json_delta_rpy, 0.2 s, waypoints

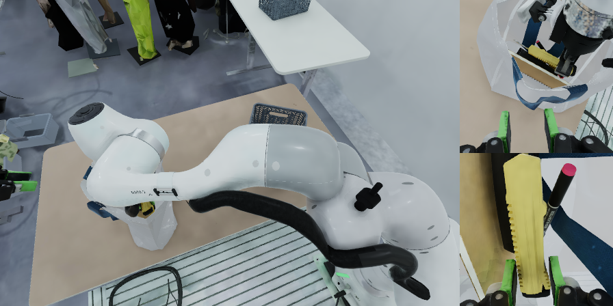R 418 198 135, -15 5 -99, 0 -100 -5, 29. L 467 381 339, 17 -57 -81, -85 -51 17, 33. Camera 133 20 774, 48 -17 -86, -35 -94 -1

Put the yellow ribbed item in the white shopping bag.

{"right": {"position": {"x": -0.9, "y": -1.0, "z": 7.2}, "rotation": {"roll": -0.1, "pitch": 0.0, "yaw": 0.1}, "grip": 0.00}, "left": {"position": {"x": 0.0, "y": -0.1, "z": 0.1}}}
